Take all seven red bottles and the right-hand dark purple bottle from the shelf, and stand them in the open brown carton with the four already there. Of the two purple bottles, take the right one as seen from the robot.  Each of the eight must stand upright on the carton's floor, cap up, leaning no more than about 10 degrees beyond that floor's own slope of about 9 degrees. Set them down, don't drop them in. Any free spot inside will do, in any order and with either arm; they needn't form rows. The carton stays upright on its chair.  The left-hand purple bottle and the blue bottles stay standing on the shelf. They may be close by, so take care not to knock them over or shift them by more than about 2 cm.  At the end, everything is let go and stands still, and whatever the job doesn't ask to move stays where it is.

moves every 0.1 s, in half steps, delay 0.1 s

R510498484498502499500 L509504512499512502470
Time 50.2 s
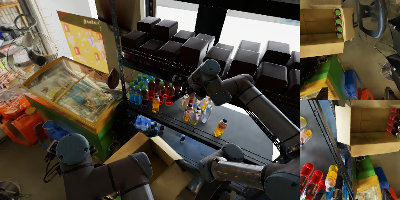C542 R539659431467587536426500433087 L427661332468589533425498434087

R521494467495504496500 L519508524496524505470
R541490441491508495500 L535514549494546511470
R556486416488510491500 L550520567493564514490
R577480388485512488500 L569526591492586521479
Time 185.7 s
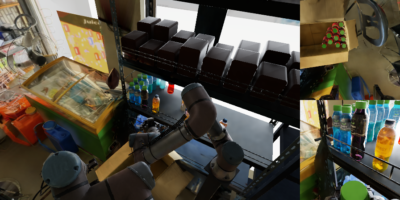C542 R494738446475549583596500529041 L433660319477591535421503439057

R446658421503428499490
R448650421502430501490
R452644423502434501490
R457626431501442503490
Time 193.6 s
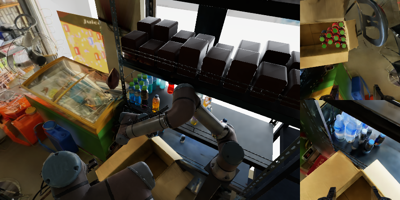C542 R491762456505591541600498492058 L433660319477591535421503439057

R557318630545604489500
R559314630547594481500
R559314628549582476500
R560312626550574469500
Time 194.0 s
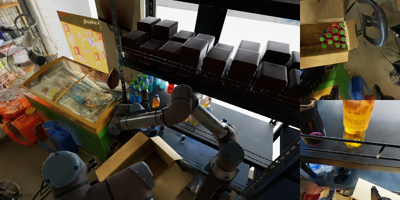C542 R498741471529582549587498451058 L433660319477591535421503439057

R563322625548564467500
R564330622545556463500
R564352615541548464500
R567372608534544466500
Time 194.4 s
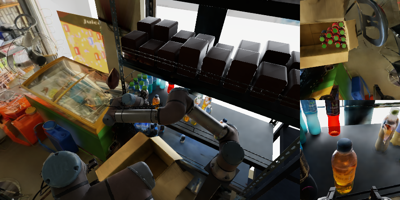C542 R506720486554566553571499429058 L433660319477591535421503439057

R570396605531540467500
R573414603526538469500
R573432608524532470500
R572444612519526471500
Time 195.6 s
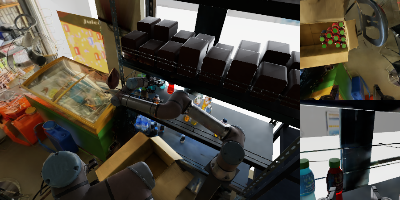C542 R527696533573532560564500423058 L433660319477591535421503439057

R553516622503464499500
R556530604499470502500
R554538586496478505500
R550544572493484506500
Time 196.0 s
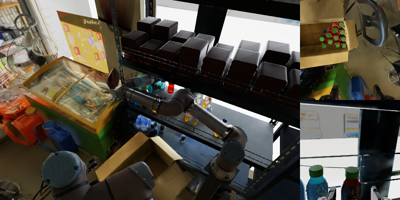C542 R534698548563531571575500433058 L433660319477591535421503439057

R536534552493488506500
R524524534496494505500
R512514519
R507508511
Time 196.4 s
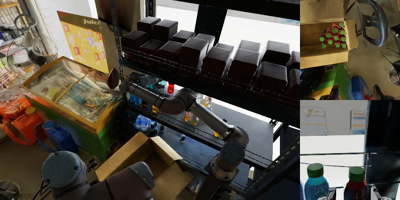C542 R538702553559534573577500437058 L433660319477591535421503439057

R502506505
R501504503
hold
hold
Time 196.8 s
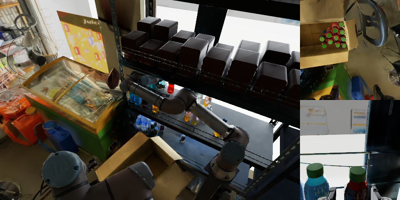C542 R538702554559535573578500437058 L433660319477591535421503439057

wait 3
R514506507497498501500
R530514517495498502500
R553518541
R574518559
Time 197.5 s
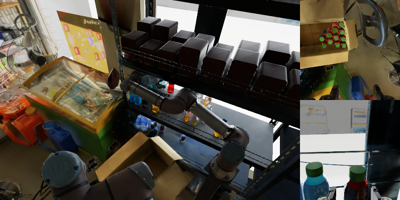C542 R540704555559536573578500437058 L433660319477591535421503439057

R581520570
R581516576500498500500
R567514567503498503500
R554514556505500504500
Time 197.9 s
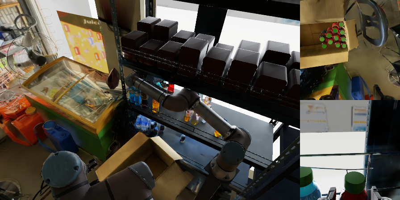C542 R550706564558537573578500438058 L433660319477591535421503439057

R537508539505500504460
R523504523503502503460
R512504513501500503460
R506502507
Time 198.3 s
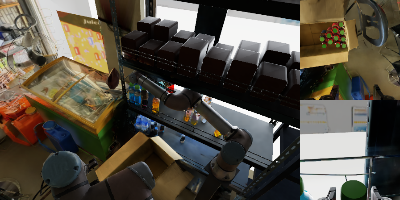C542 R554707568558537573578502437046 L433660319477591535421503439057

R503500503500500500460
R501500503500500500460
R502500501500500500460
R502500501500500500460
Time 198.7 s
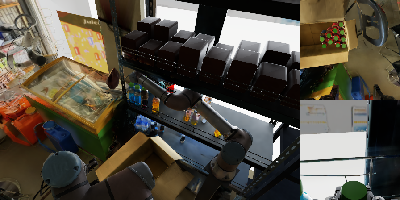C542 R554707568557537573578503438040 L433660319477591535421503439057

hold
hold
hold
hold
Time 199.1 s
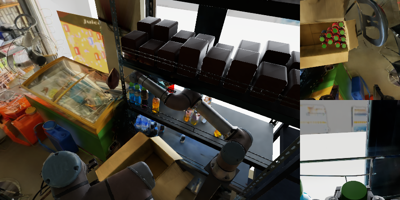C542 R554707569557537573578503438040 L433660319477591535421503439057

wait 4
R494490487500502500490
R489478477503504499490
R474472454500508500490
R460466436500510500490
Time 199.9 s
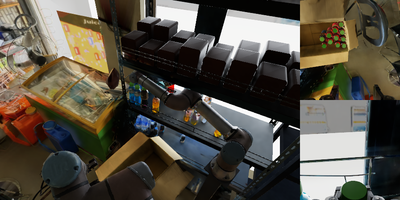C542 R554706567558537573577503437040 L433660319477591535421503439057

R436474419500510500490
R414488409500510500490
R400482401501510496490
R392470399504508495490
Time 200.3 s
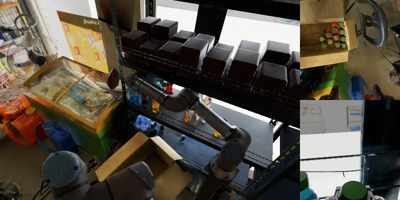C542 R546704557561537570574503433040 L433660319477591535421503439057

R390462398504506495490
R388456399504504495490
R392458399501504498490
R396464400497502501490
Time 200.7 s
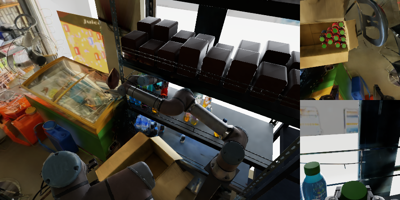C542 R533700545564535569573503431040 L433660319477591535421503439057

R415478411497504503490
R435490421497508503490
R471502428497520503490
R500512430497532503490
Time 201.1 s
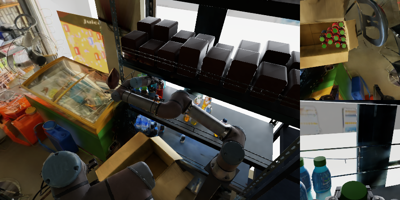C542 R523698535565537567571502430040 L433660319477591535421503439057

R530518424497546501490
R552522417499556502490
R562524408500564500490
R565522398501568498490
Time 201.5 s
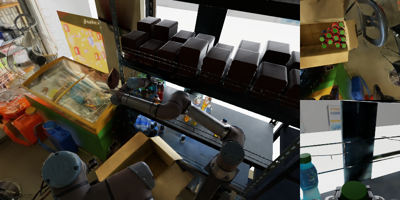C542 R527701526576538553556502417040 L433660319477591535421503439057

R559516392500568496490
R548514386500564494490
R532510378499558491490
R519506373498552489490
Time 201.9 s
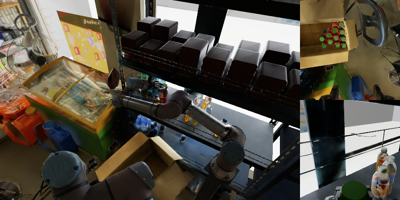C542 R534704513588537530532502405040 L433660319477591535421503439057

R501502375500536489490
R490498377500522489490
R483496396501500492490
R482496410502482494490
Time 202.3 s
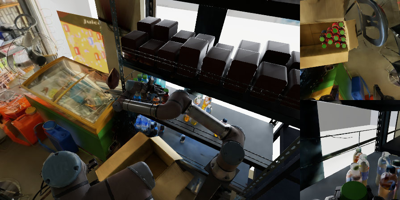C542 R534705499593534517518500402040 L433660319477591535421503439057

R484496434503466499490
R488498453502456501490
R492496469501450503490
R494496481503446503490
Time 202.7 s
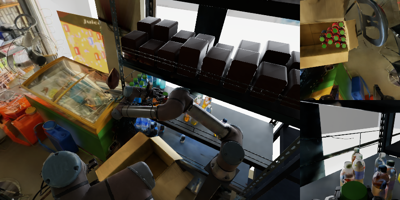C542 R532705491590533530531501405040 L433660319477591535421503439057

R498496489503444503490
R498494493503442503490
R501492498503442503490
R500492500504440501490
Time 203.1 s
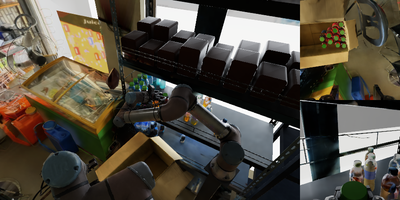C542 R532705490580534550552502415040 L433660319477591535421503439057

R501488503502442501490
R500484504501444498490
R499466502501452498490
R496450499501458496490
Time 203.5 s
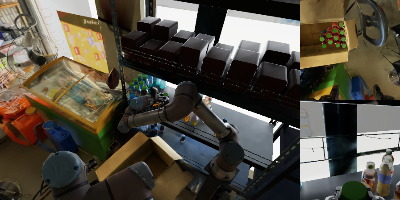C542 R532704490566534567571503430040 L433660319477591535421503439057

R494418493503470497490
R491392488504478495490
R483376481503488497490
R477366475501494496490
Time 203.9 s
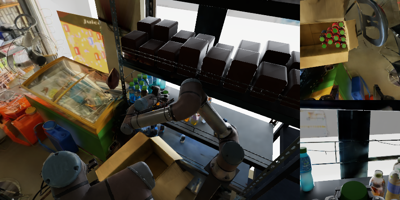C542 R531695489558532575579503439040 L433660319477591535421503439057

R462380458496492500490
R447392447490488503490
R429420431489472502490
R416444422489458500490
